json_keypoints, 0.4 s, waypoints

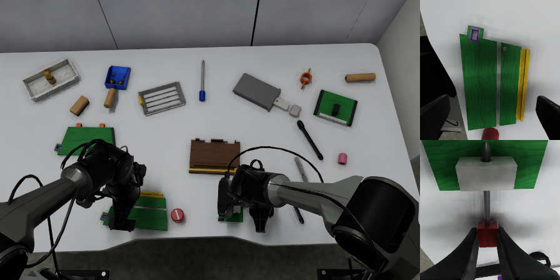R 192 -125 19, -1 -25 -97, 100 -6 0, 19. L 192 188 63, -10 1 -100, 99 -10 -10, 100. Camera 9 2 853, 40 0 -92, -1 -100 -1
{"right": {"points": [193.7, -95.9, 135.6, 172.5, -124.2, 19.3, 211.6, -126.7, 19.3]}, "left": {"points": [203.4, 186.9, 182.6, 251.0, 182.3, 57.3, 132.4, 194.4, 69.0]}}

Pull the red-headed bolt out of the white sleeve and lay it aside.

{"right": {"points": [194.6, -115.2, 136.2, 182.7, -144.7, 20.1, 202.6, -145.9, 20.1]}, "left": {"points": [203.4, 187.0, 182.7, 251.0, 182.4, 57.4, 132.4, 194.5, 69.1]}}
